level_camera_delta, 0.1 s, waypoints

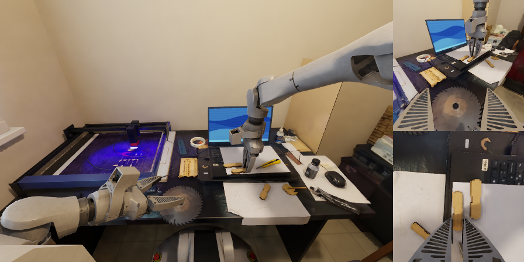R 223 513 554, 0 100 0, -9 0 100, 23. L -100 440 377, 62 47 63, 71 0 -70, 119. Base. Camera 571, -1 49 87, 100 2 0

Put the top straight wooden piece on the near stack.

R500500500500500500511 L500500500500499500499 B499500500
